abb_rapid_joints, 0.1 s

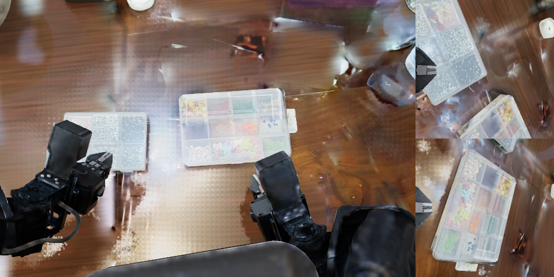R joints 26 -31 21 -148 -57 59 -54, 260 -112 74, 63 16 -76, 24 -97 0, 0. L joints -37 71 -71 -134 81 33 34, 339 155 75, 51 -35 -78, -57 -82 0, 0. Camera 145 -23 867, 26 -1 -97, -14 -99 -2
T_ROB_R: MoveAbsJ [26.2,-31.4,20.6,-148.4,-56.9,59.5,-53.6], vmax, fine, tool0;
T_ROB_R: g_MoveTo 0.0;
T_ROB_L: MoveAbsJ [-36.5,71.1,-71.4,-133.9,81.4,33.1,34.2], vmax, fine, tool0;
T_ROB_L: g_MoveTo 0.0;

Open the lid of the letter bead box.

T_ROB_R: MoveAbsJ [24.9,-31.2,20.5,-147.7,-57.5,60.5,-53.6], vmax, fine, tool0;
T_ROB_R: g_MoveTo 0.3;
T_ROB_L: MoveAbsJ [-34.7,72.6,-72.1,-135.3,80.9,30.8,35.8], vmax, fine, tool0;
